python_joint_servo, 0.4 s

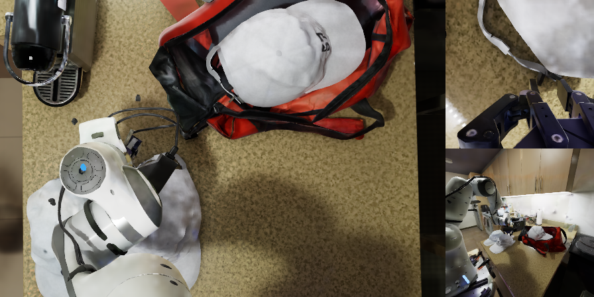R joints 8 29 13 -126 -17 154 -20, 512 213 26, 2 -1 -100, -82 57 -2, 29. Camera 510 9 1155, 3 0 -100, -2 -100 0
arm.servo_j([0.135, 0.511, 0.233, -2.197, -0.295, 2.695, -0.355])
arm.gripper.move(0.029)

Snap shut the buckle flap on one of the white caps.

arm.servo_j([0.102, 0.497, 0.254, -2.219, -0.281, 2.686, -0.412])
arm.gripper.move(0.027)
